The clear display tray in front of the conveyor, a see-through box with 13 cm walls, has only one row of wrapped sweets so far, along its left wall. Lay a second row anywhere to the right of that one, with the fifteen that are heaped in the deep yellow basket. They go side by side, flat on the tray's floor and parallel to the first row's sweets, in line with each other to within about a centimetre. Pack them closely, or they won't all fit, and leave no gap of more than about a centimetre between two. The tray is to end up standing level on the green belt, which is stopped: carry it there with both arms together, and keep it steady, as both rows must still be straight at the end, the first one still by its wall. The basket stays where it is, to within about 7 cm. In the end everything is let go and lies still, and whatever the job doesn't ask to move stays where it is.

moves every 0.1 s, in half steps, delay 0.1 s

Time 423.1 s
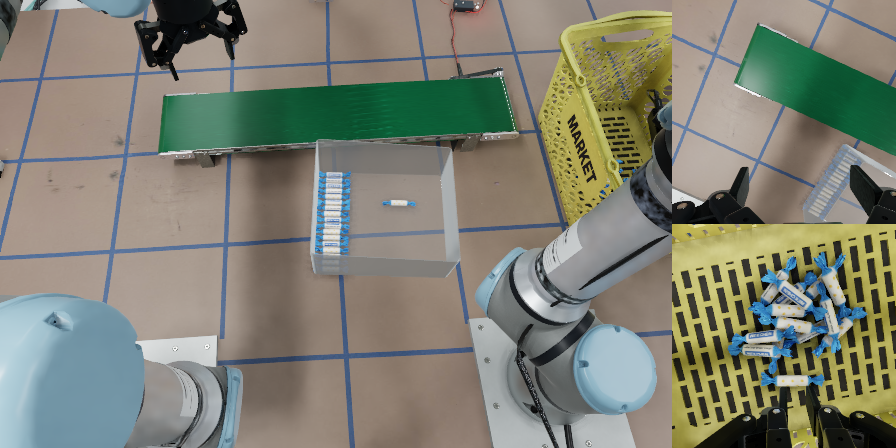C567 R668714372500600500511500599021 L451642379496600498588505548089

hold
hold
hold
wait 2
R500502500500494500540
R502504500500488500540
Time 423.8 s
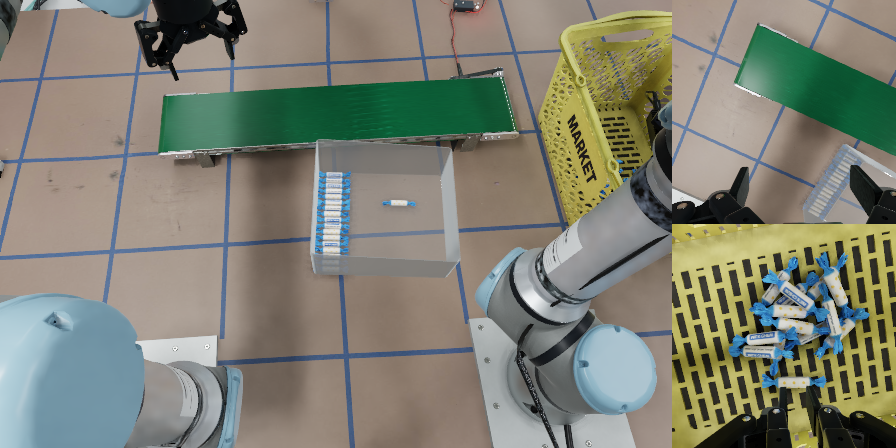C567 R668715372500600500511501599021 L451642379496600498588505548089

R502508500500488500540
R502510500500492500540
R500512500500496500540
R500514500500498500527
R500522500500498500513
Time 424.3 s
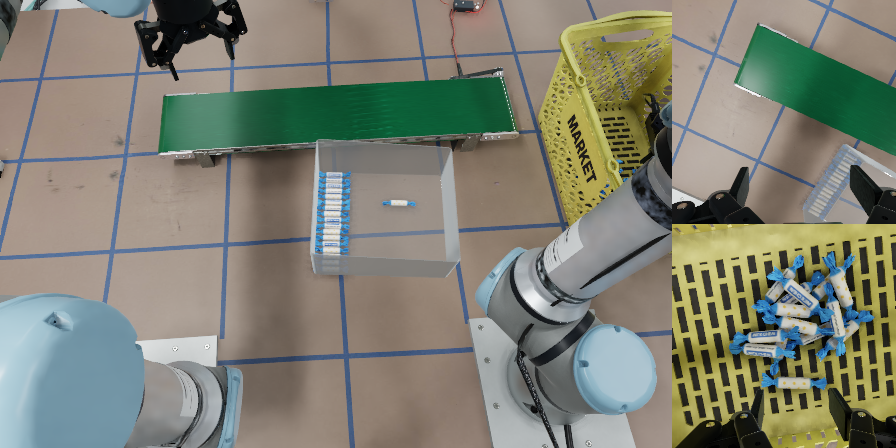C567 R668715372500600500506500600061 L451642379496600498588505548089

R500528500500500500513
R500534500500500500505
R500534500
R500534500
R500532500
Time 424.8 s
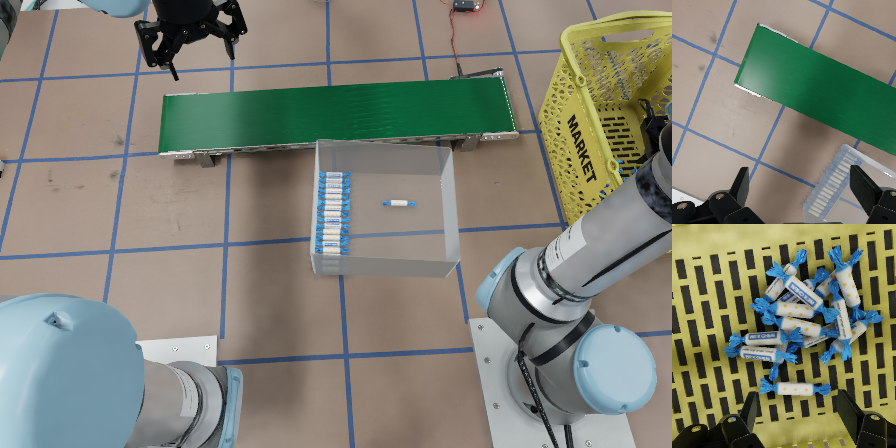C567 R668720372500600500506500600074 L451642379496600498588505548089

R500530500
R500524500
R500522500
R500520500
R500516500
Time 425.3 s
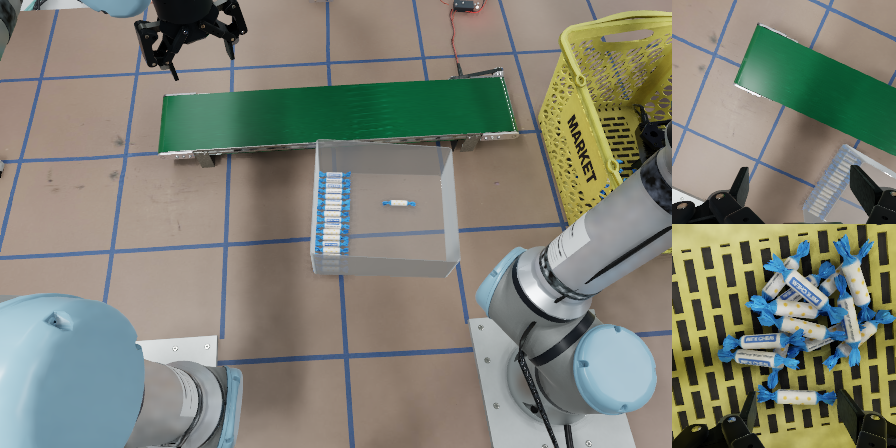C567 R668723372500600500506500600074 L451642379496600498588505548089

R500510500
R500506500
R500502500500500500460
R500500500500500500460
R500500500500500500460
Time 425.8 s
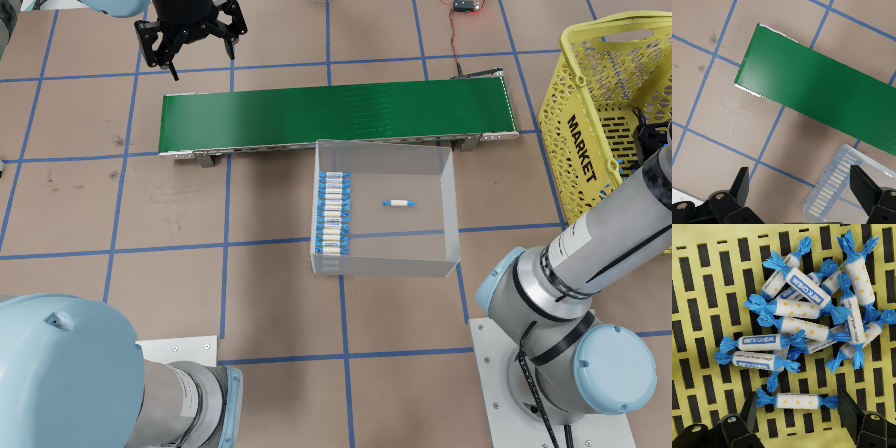C567 R668725372500600500506500600074 L451642379496600498588505548089

R500498500
R500486500500500500460
R500474500500500500460
R500464500500500500460
R502466502500500500460
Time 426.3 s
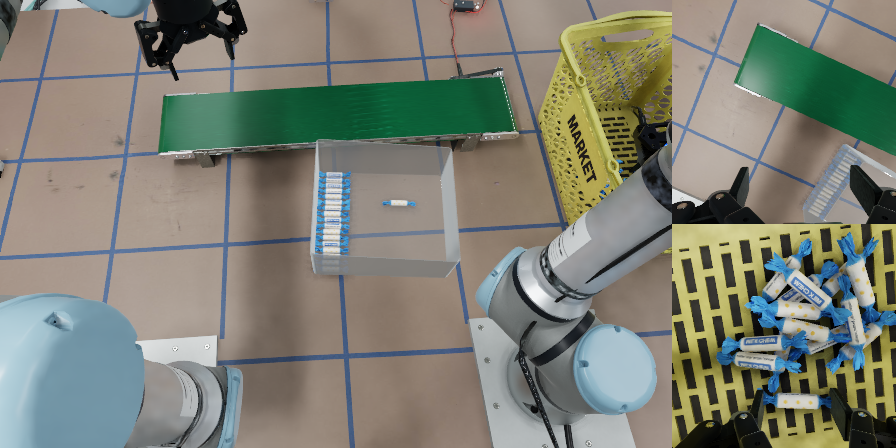C567 R668724371500600499506501600061 L451642379496600498588505548089

R502474502
R502482502
R502488502
R502492502
R502496502
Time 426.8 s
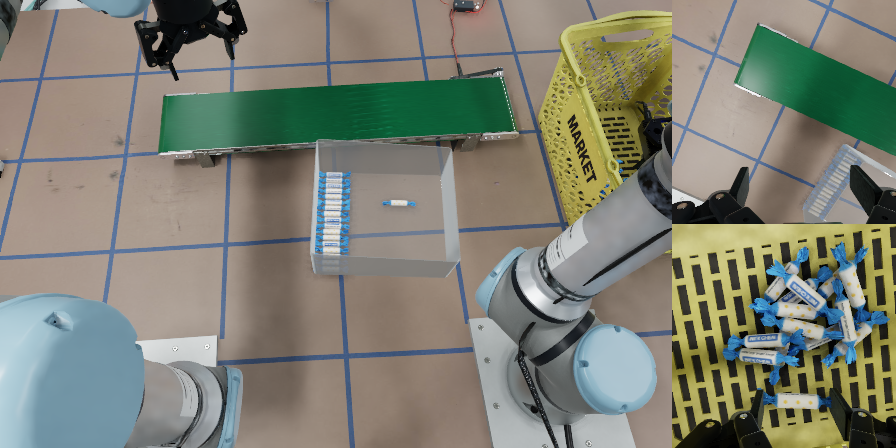C567 R668721371500600499506501600061 L451642379496600498588505548089

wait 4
R500498500
R502488504500506500490
R502472508500514500490
R503452512500526500490
R503430518500536500490
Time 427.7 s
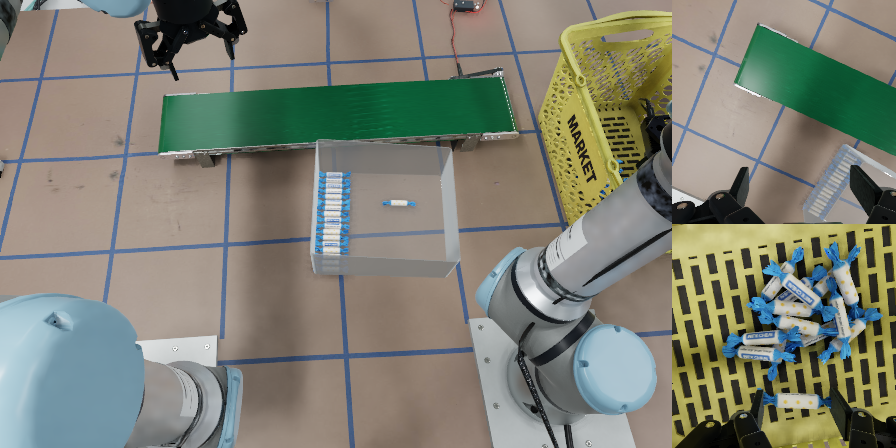C567 R669719372500600499509501600061 L451642379496600498588505548089

R501410520500546500490
R499390522500554500490
R495374522500562500490
R489358521500568500490
R481344517500574500490
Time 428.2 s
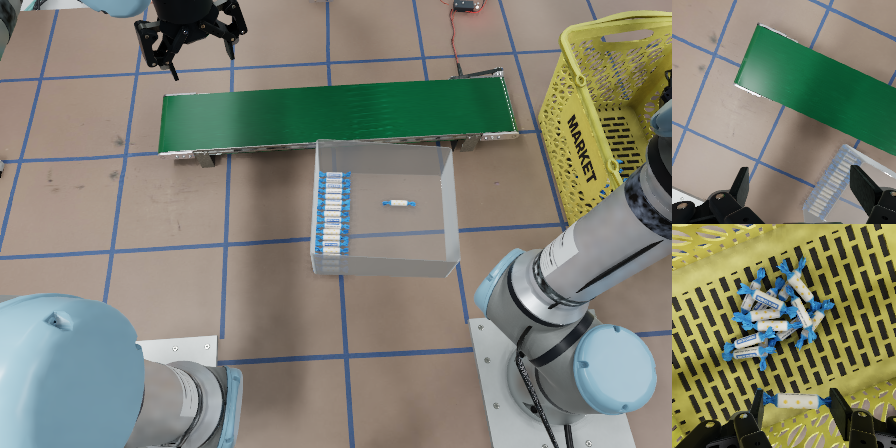C567 R669705375500600499533501595061 L451642379496600498588505548089

R475334513500576500490
R468328506500578500490
R460326500500580500490
R454326494500578500490
R449332487500576500490
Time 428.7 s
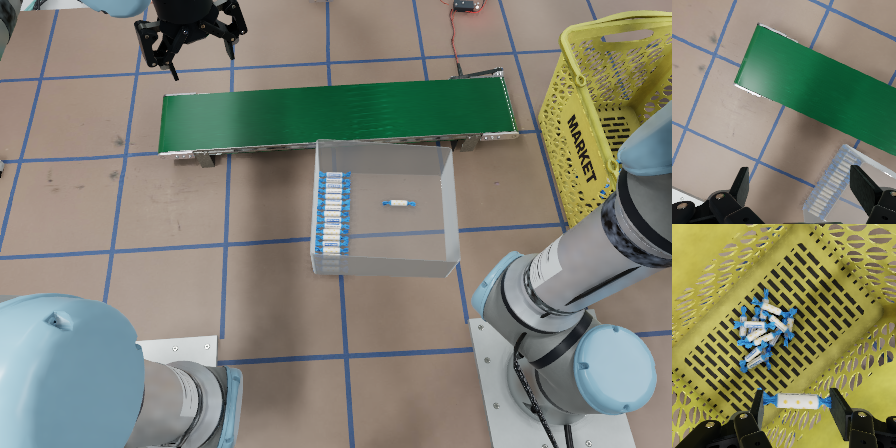C567 R665681377500600500567501574061 L451642379496600498588505548089

R447340481500572500490
R445352477500566500490
R447368475500560500490
R451386475500550500490
R459408478500542500490
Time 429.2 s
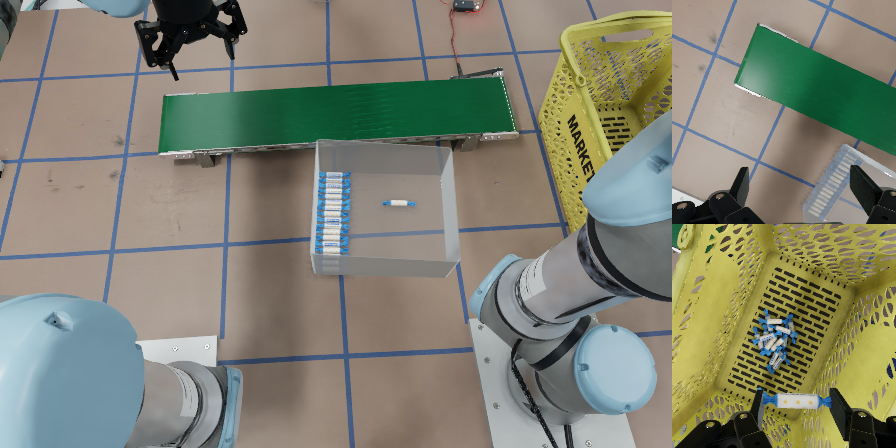C567 R658657375500600500589500545061 L451642379496600498588505548089

R469434482500530500490
R481458487500520500490
R488476491500510500490
R494488496
R496494498
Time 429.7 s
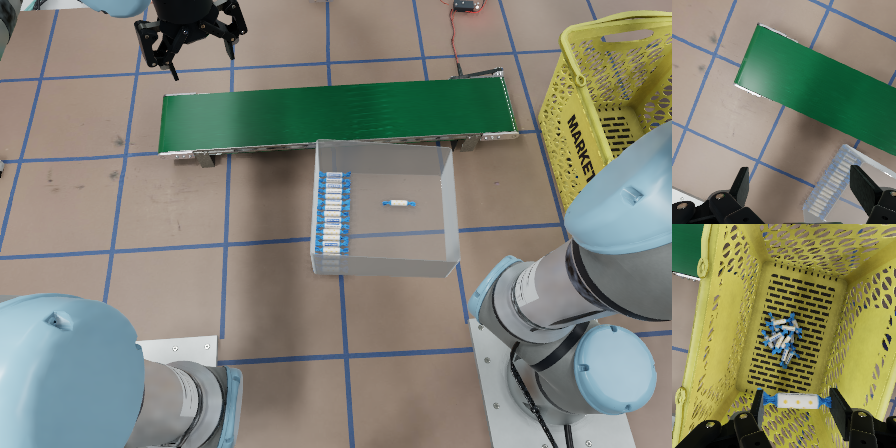C567 R654648372500600500595500531061 L451642379496600498588505548089

hold
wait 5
R496502504
R479508511500502500490
R455516522500504500490
R422528534500506500490
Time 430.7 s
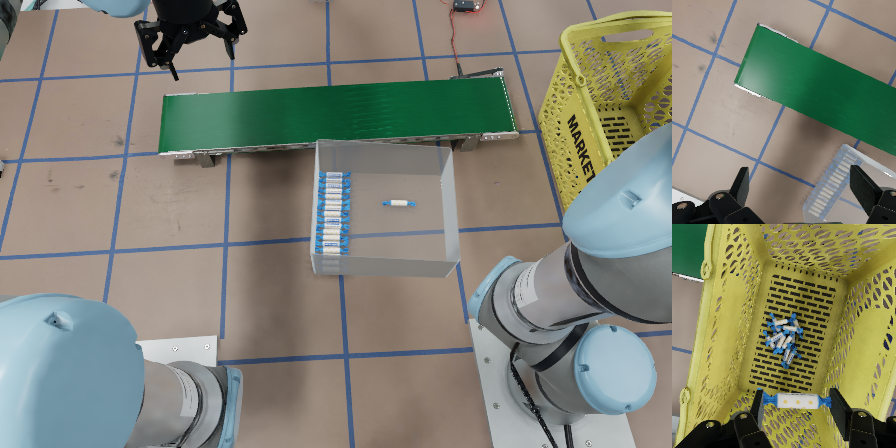C567 R652647372500600500595500531061 L451642379496600498588505548089

R387542544498508500490
R353554550498510500490
R319564552498512500490
R291572547500514500490
R266580538500516500490
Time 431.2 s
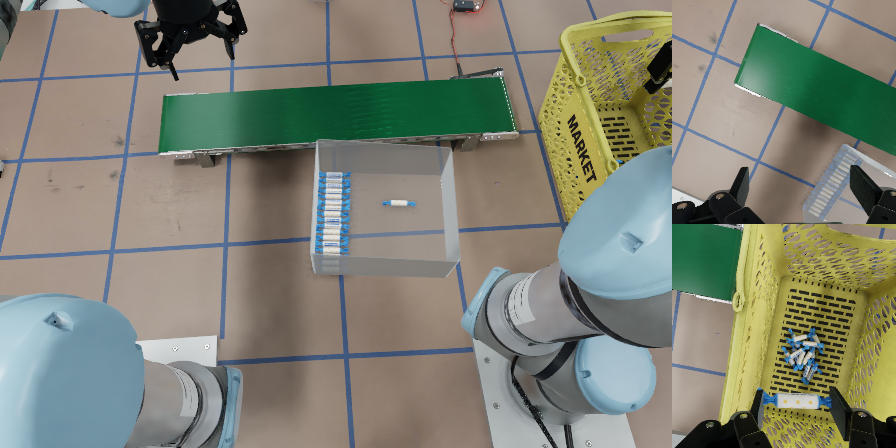C567 R635653379500600500596500526061 L451642379496600498588505548089

R245584520500518500490
R301566509500514500490
R292568493500514500490
R283570476500516500490
R262578457500516500490
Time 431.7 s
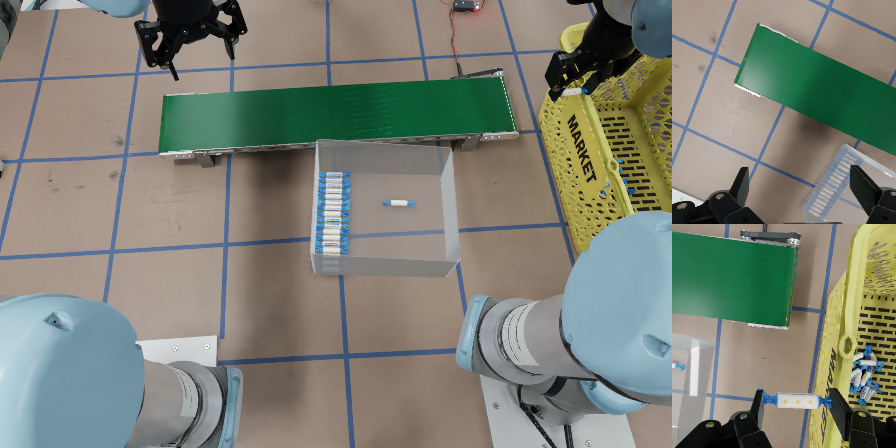C567 R604663383500600500598500519061 L451642379496600498588505548089

R310562460500514500490
R307564444500514500490
R308566428500514500490
R300570411500514500490
R301570397500514500490
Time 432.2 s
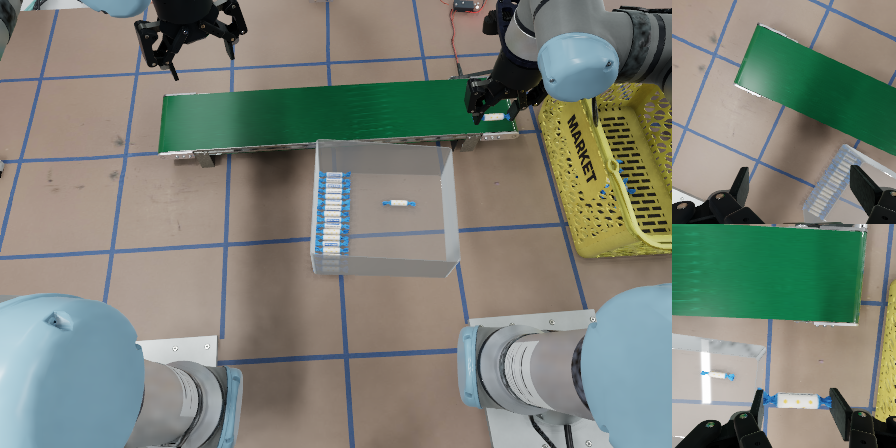C567 R570674376500600500599500511061 L451642379496600498588505548089

R316568388500514500490
R338562389500514500490
R365554397500512500490
R395544412500510500490
R425532434500508500490
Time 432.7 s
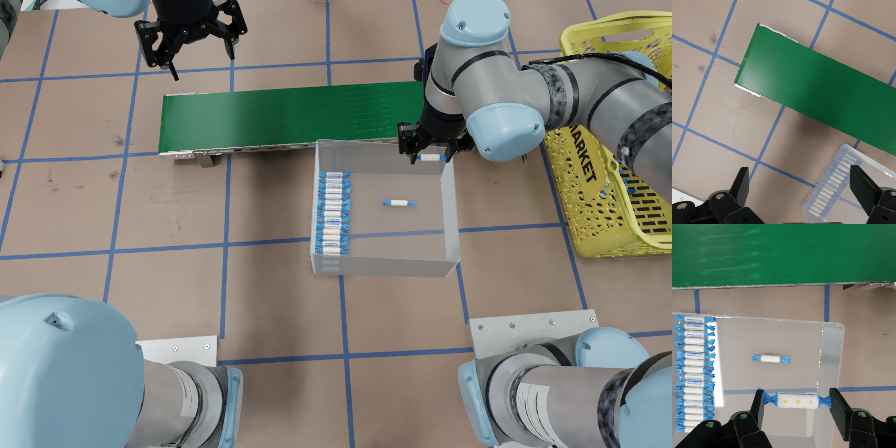C567 R543683361500600500600500504061 L451642379496600498588505548089

R454522456
R473514475
R487508485
R494504494
R498504496
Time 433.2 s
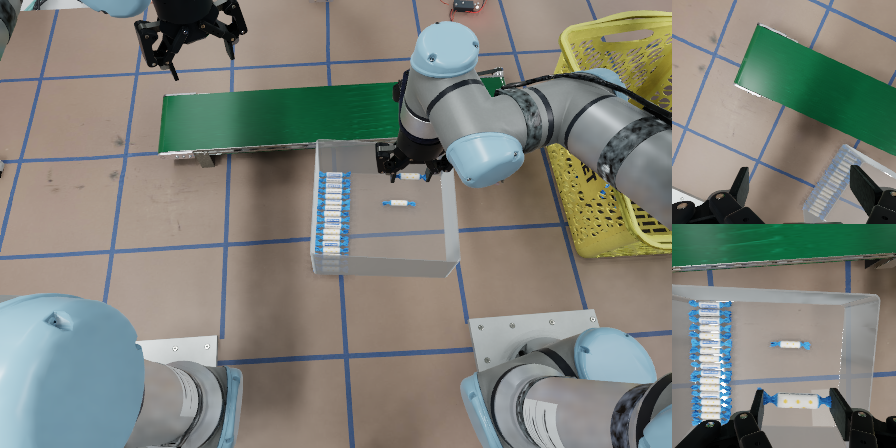C567 R536686354500600500600500501061 L451642379496600498588505548089

hold
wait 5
R500514504
R497554512
R497608520
R497658522
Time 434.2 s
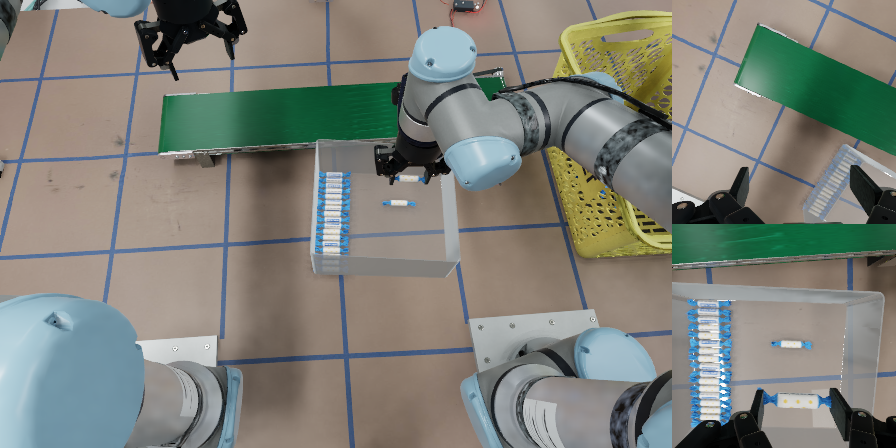C567 R535689354500600500600500501061 L451642379496600498588505548089

R501688516
R504688504
R506656496
R506608494
R504564494
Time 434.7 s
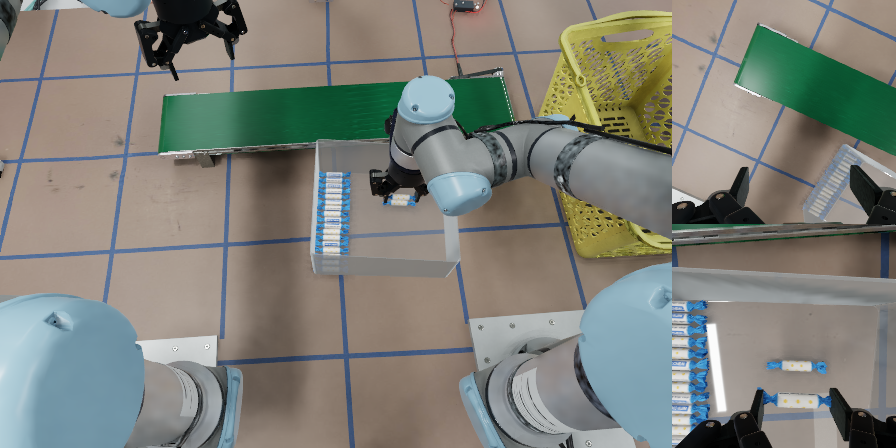C567 R535714356500600500600500501061 L451642379496600498588505548089

R504534496
R502516498
R502506500
hold
hold
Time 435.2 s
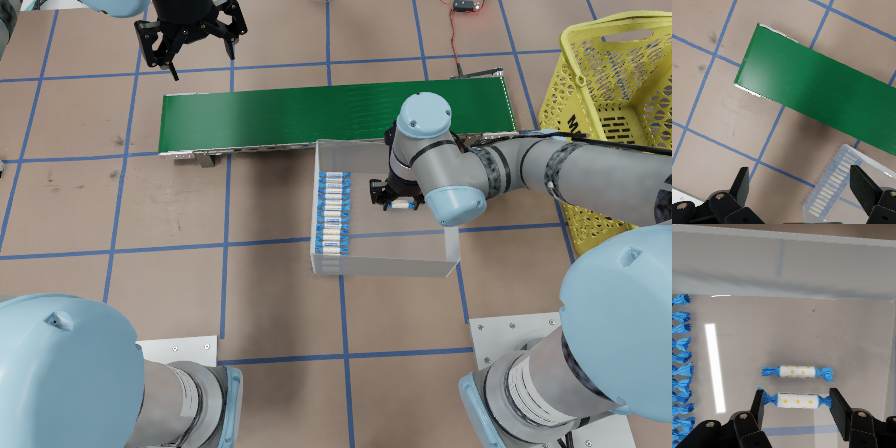C567 R536720355500600500600500501061 L451642379496600498588505548089

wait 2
R500512500
R500524500
R500534500
R500534500
R500530500
R499520510
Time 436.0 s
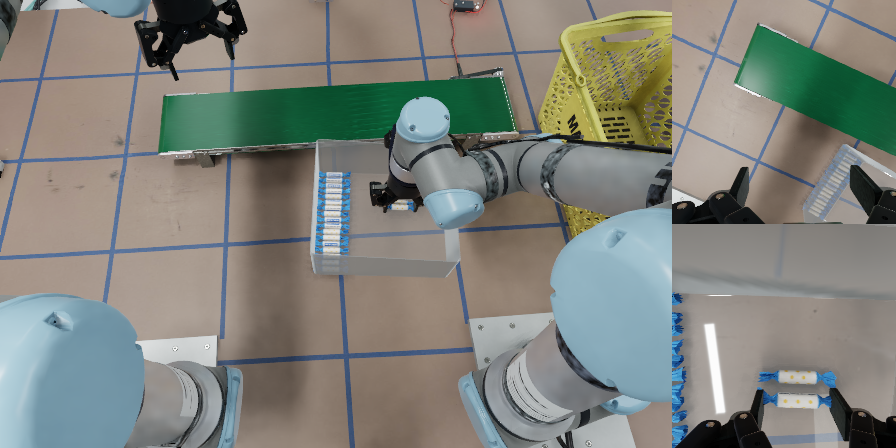C567 R536723356500600500600500501061 L451642379496600498588505548089

R499512518
R501508526
R500502532
R500500532
R500500530
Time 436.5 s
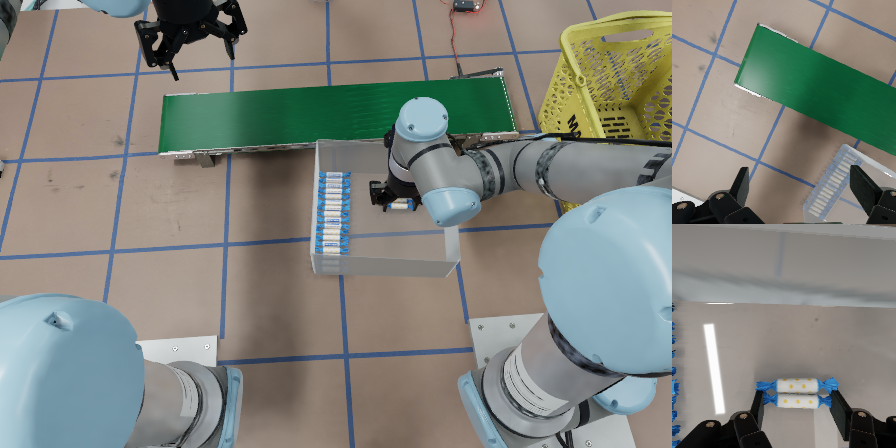C567 R536725358500600500600500501061 L451642379496600498588505548089

R499498528
R499498524
R499498522
R499498520
R499500516
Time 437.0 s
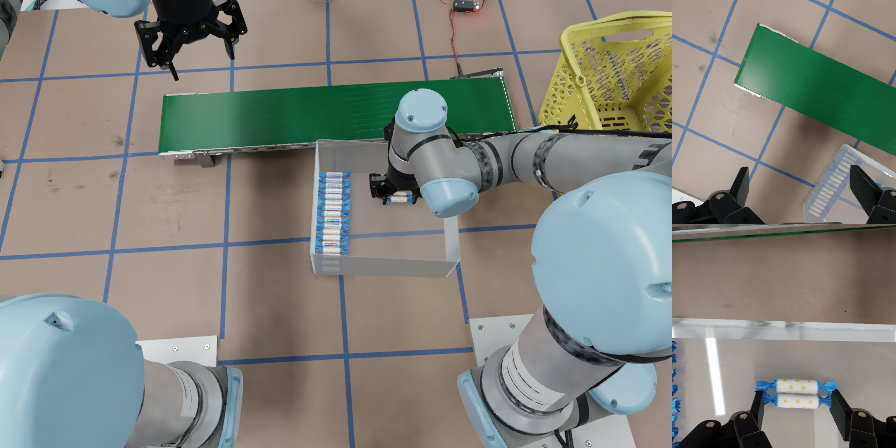C567 R536725362500600500600500501061 L451642379496600498588505548089

R499500512
R500500508
R500498504500500500514
R500498502500500500509
R500498502500500500509
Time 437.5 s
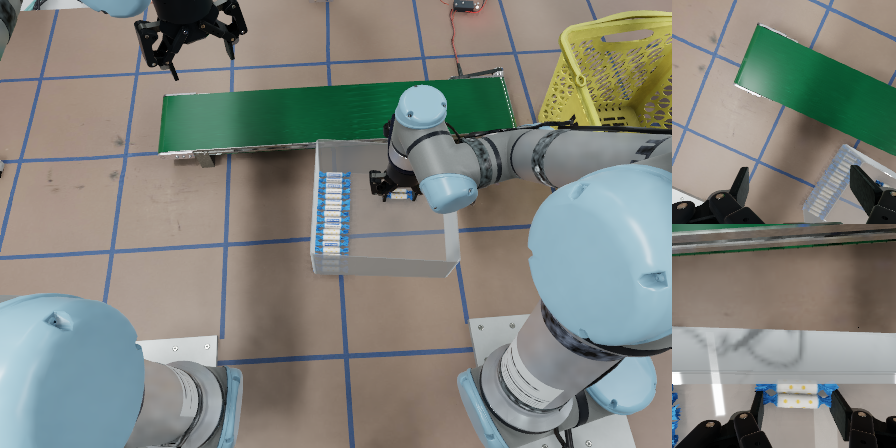C567 R536725363500600500600500501061 L451642379496600498588505548089

R500500500500500500509
R500500500500500500508
hold
hold
hold
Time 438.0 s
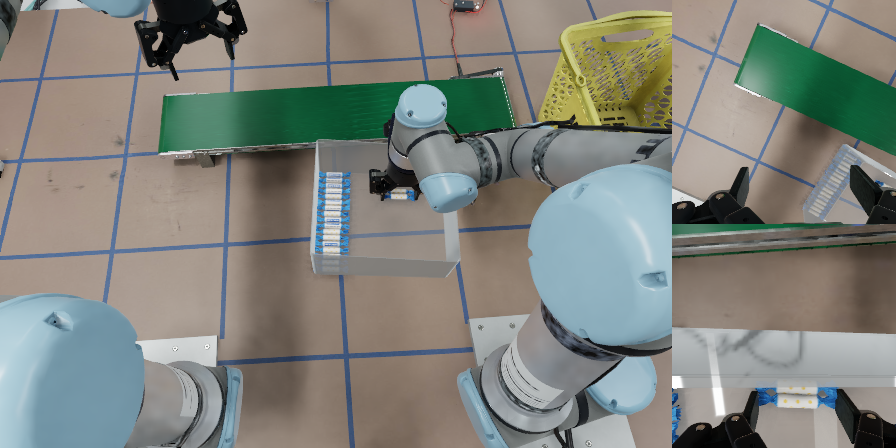C567 R536725364500600500600500501070 L451642379496600498588505548089

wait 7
R500488500
R500476500
R500466500
R498468502
R498476502
R498486502
R498492502
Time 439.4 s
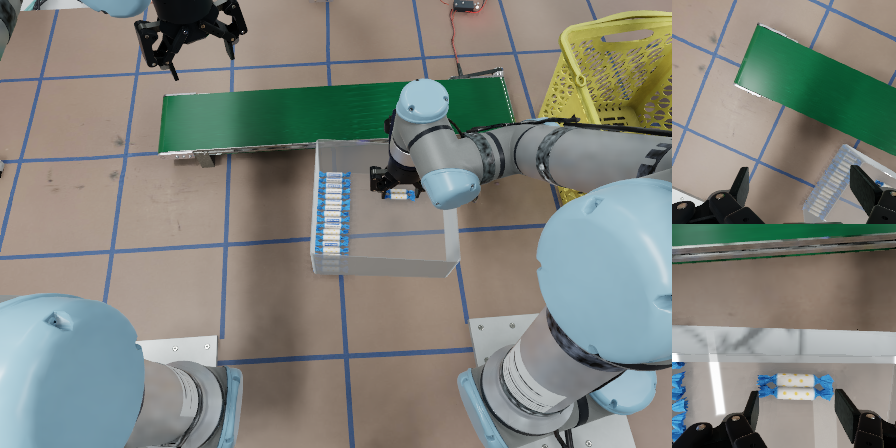C567 R536722363500600500600500501070 L451642379496600498588505548089

R498494502
R498496502
hold
hold
hold
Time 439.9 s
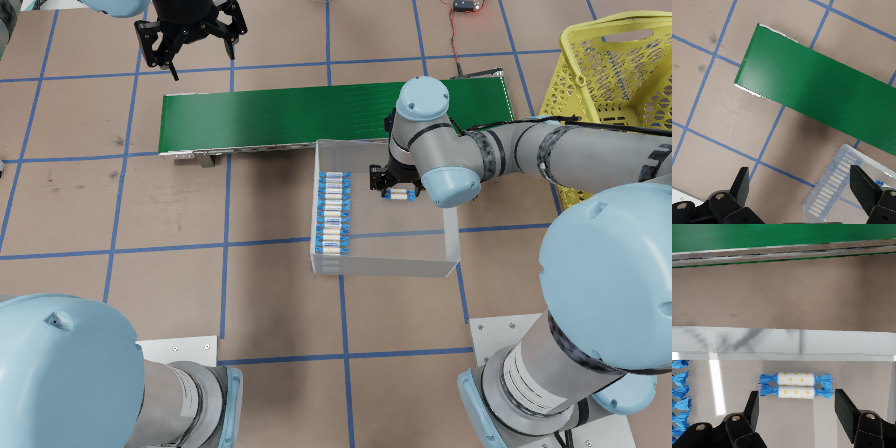C567 R536721364500600500600500501070 L451642379496600498588505548089

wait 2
R500488500
R498450504
R498396506
R498344504
R498308494
R503300484
R503330478
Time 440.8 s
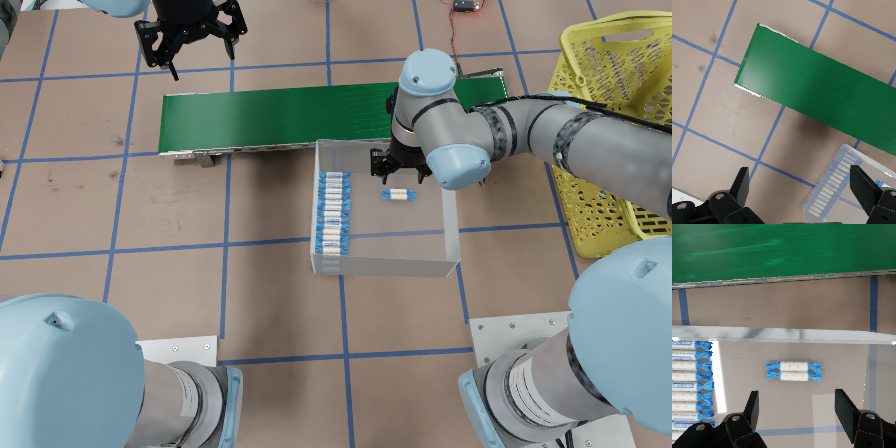C567 R536705364500600500600500501070 L451642379496600498588505548089

R505380480
R503426486
R502462492
R500482496
R500492498
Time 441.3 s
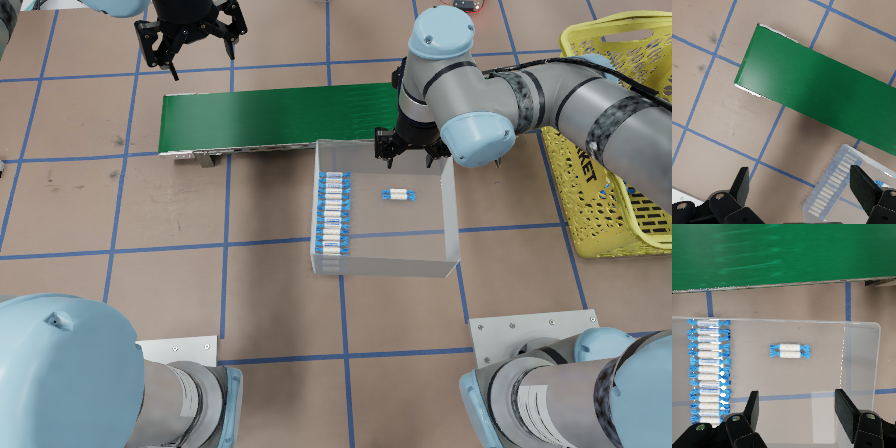C567 R536687362500600500600500501070 L451642379496600498588505548089

R500496498
hold
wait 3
R510498507500502500500
R533490524500512500500
R572476548500526500500
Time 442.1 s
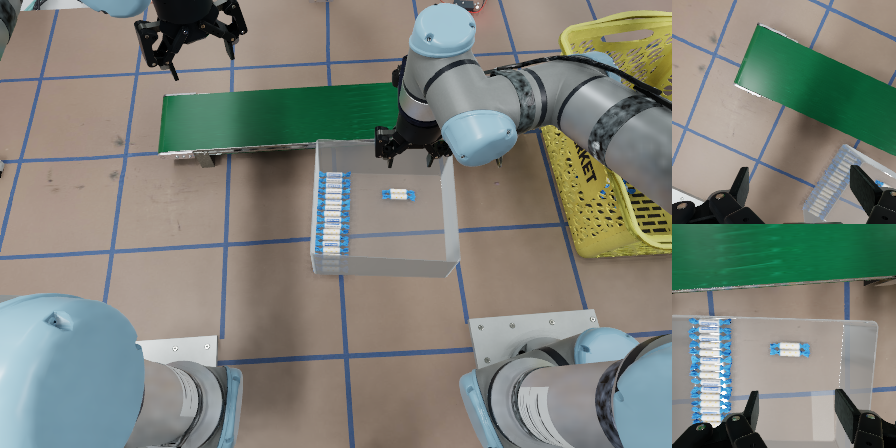C567 R536686362500600500600500501070 L451642379496600498588505548089

R620458573500542500500
R669442591500560500500
R717428600500574500500
R682440578500560500500
R711432569500568500500
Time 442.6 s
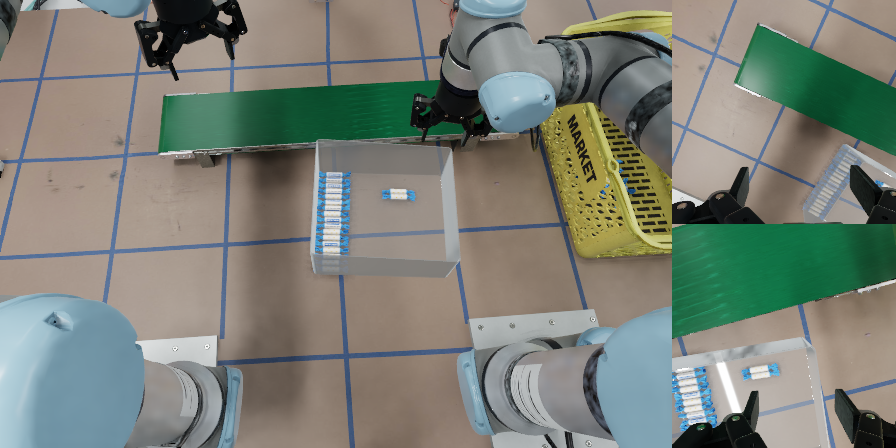C567 R555680373500600500598500478070 L451642379496600498588505548089

R737424557500576500500
R694438540500562500500
R723430528500570500500
R738426509500576500500
R692440502500560500500
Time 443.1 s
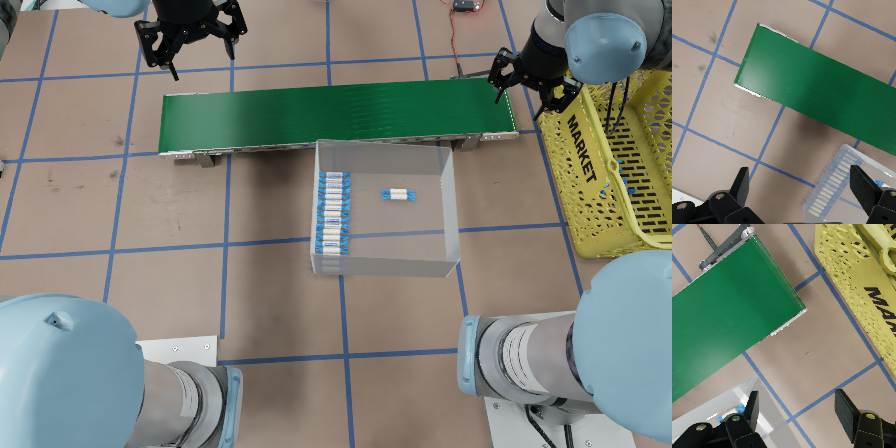C567 R587670381500600500584500445070 L451642379496600498588505548089

R705434487500564500500
R702434473500564500500
R698434461500564500500
R679440457500560500500
R638452461500546500500
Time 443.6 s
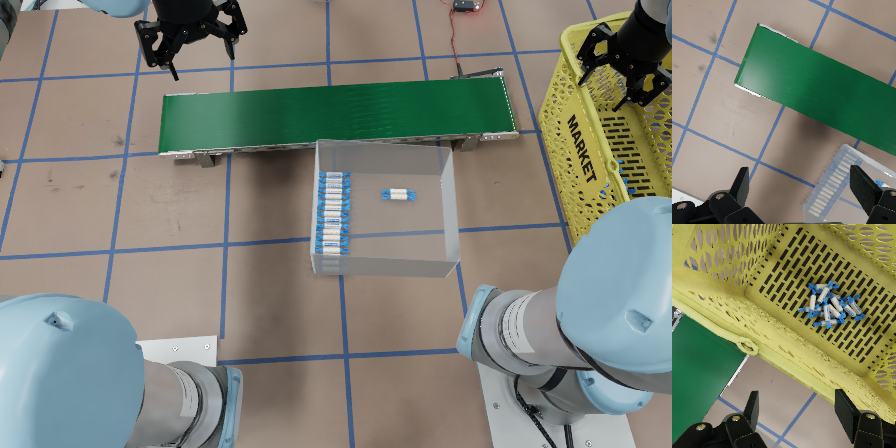C567 R618660379500600500561500420070 L451642379496600498588505548089

R592468471500532500500
R553482483500518500500
R529490490500510500500
R514496495
R508498498
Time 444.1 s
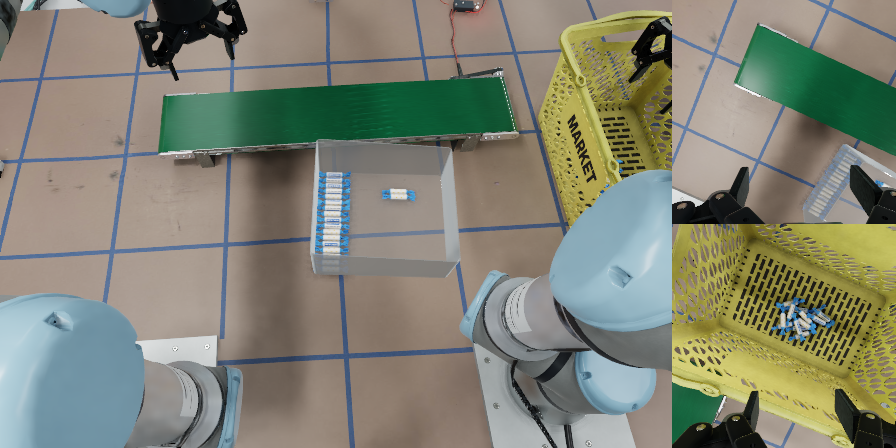C567 R631655375500600500547500412070 L451642379496600498588505548089

R504500498
hold
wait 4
R505524510498500504500
R520590529493500512500
R537680548489500521500
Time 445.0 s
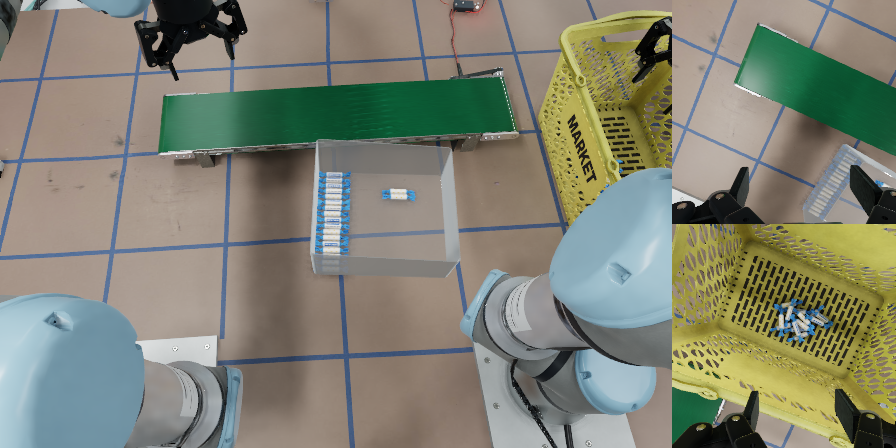C567 R633655375500600500546500411070 L451642379496600498588505548089

R547768555482500533500
R540734544484500529500
R532768530484500533500
R519764513484500533500
R512706505489500525500
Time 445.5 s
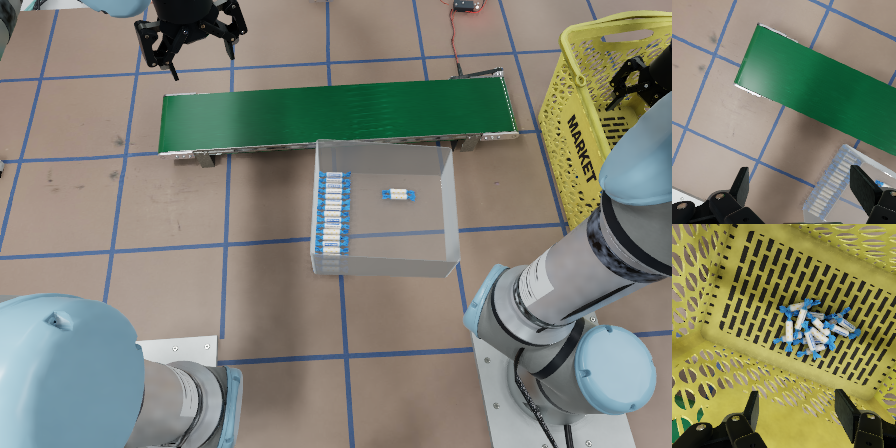C567 R638687382486599492546500411070 L451642379496600498588505548089

R504670496491500522500
R500610494493500514500
R498566496496500508500
R498536496
R498518498
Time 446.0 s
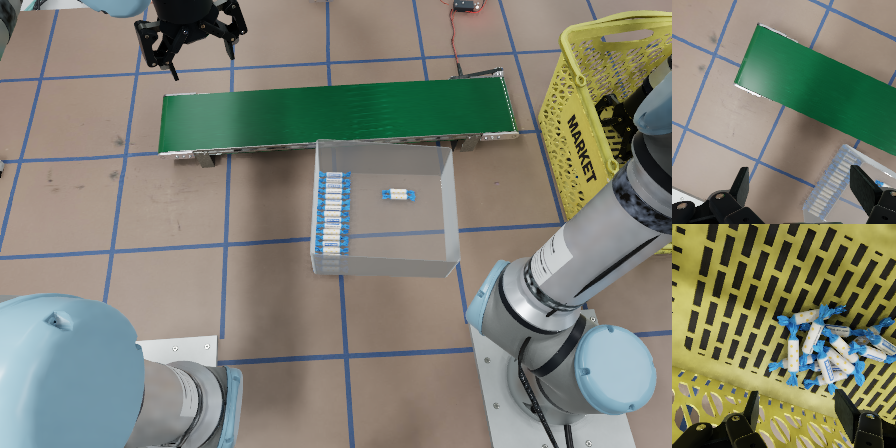C567 R640711382476596488546500411070 L451642379496600498588505548089

R498510498
R498506500
R500504500
hold
hold
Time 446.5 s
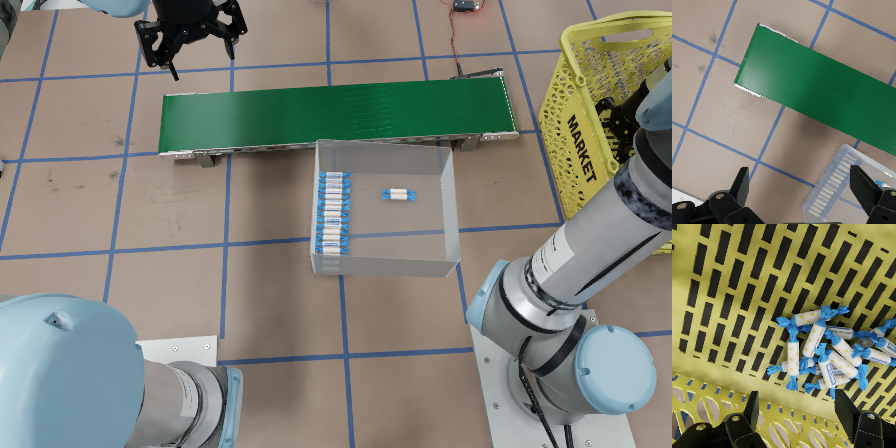C567 R639713382476596487546500411070 L451642379496600498588505548089

hold
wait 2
R498502500500504500460
R496506500500506500460
R494508498500506500460
R494512498
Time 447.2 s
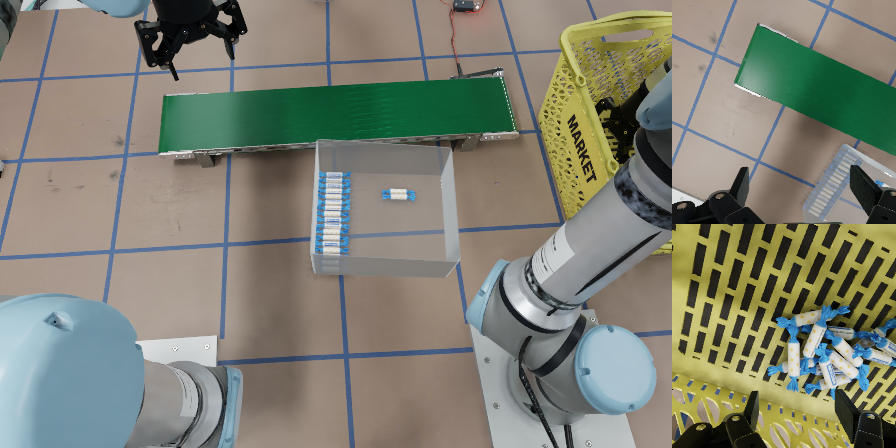C567 R639713382475596487545500411064 L451642379496600498588505548089

R492512498500502500467
R492514498500502500482
R492518498
R490522497
R490526495
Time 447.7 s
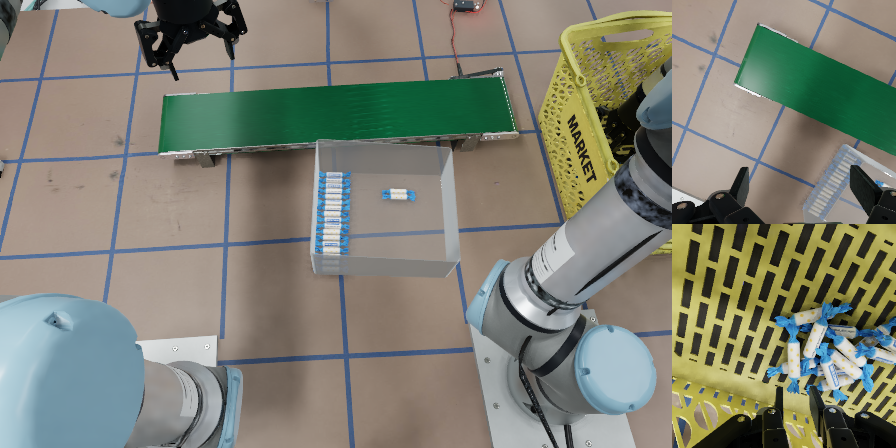C567 R638715382475596488544500410026 L451642379496600498588505548089

R490526495
R492522498
R492520498
R494520498
R494514498
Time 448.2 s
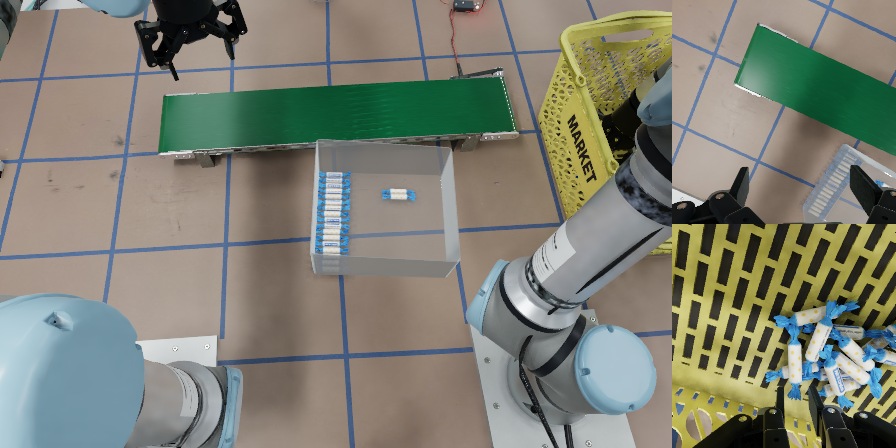C567 R637718381475596488543500410025 L451642379496600498588505548089

R496510498
R496506500
R496504500500500500474
R498502500500500500474
R498502500500500500474
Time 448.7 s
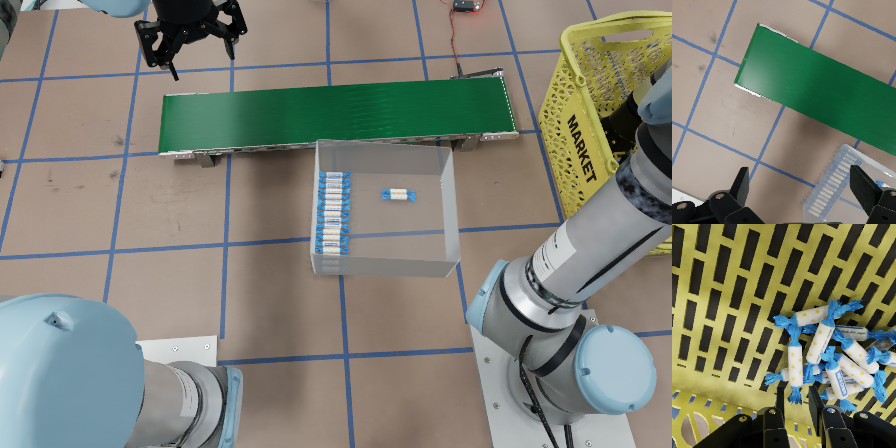C567 R637720381475596488543500410025 L451642379496600498588505548089

hold
R502488502500500500485
R506476502500500500491
R508464504500500500491
R510464507500500500491
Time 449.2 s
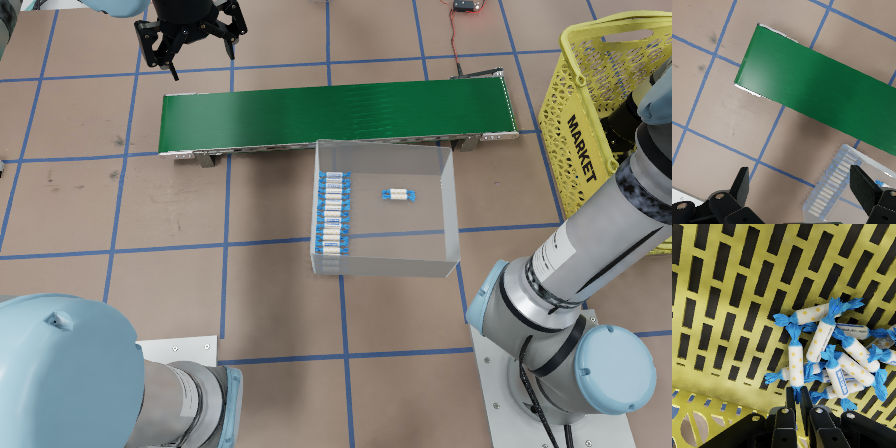C567 R637719381475596488543500410009 L451642379496600498588505548089

R510470505
R508480502
R506488502
R506492502
R506494502
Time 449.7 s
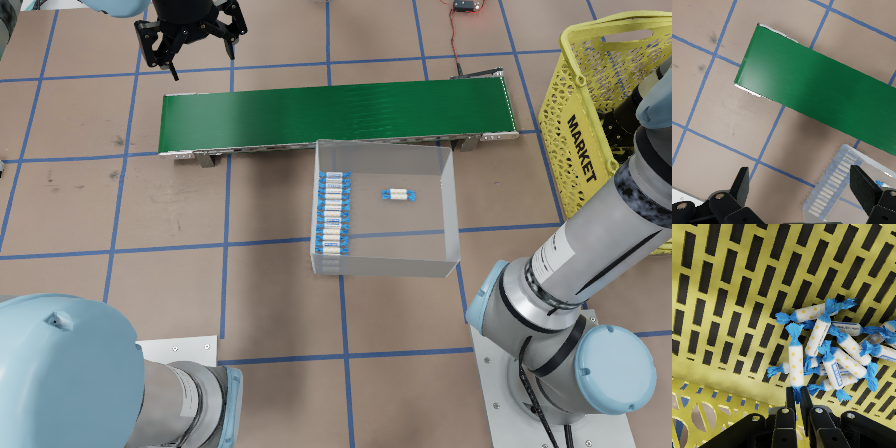C567 R637716381475596488543500410009 L451642379496600498588505548089

R504494500
R504496500
hold
hold
hold
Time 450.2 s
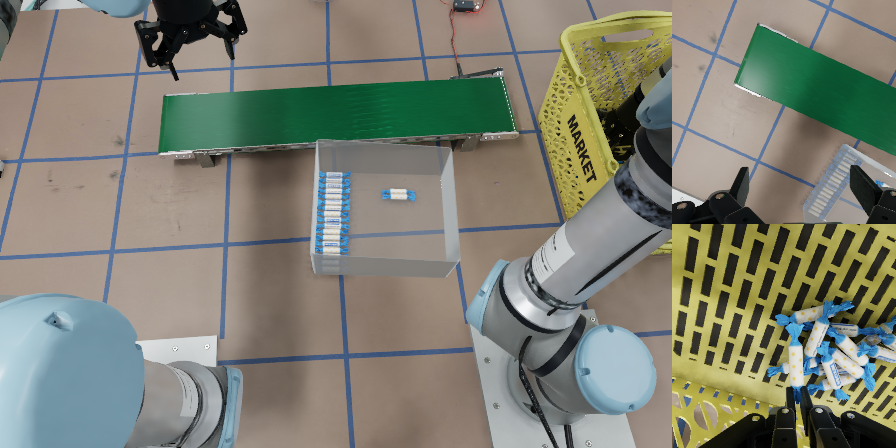C567 R638715382475596488543500410009 L451642379496600498588505548089

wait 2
R500474502502494498491
R504402506509484490491
R500304504517470481491
R486208491524456469491
R485244489519462473491
R468210464522456469491
R472288466515468479491
